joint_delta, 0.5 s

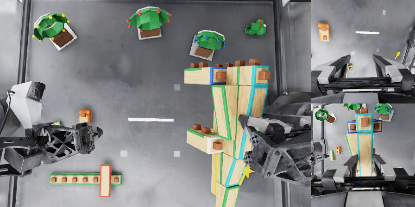R joints 25 -22 9 -36 93 111, 5 -176 352, 46 37 -81, 9 -92 -37, 31. L joints -17 -21 34 19 56 -121, -32 140 200, 15 -44 -89, 10 -88 46, 52. Camera -7 -11 712, 9 -1 -100, 2 -100 1

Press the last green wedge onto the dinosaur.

R500500500500500500469 L421530556491568383501
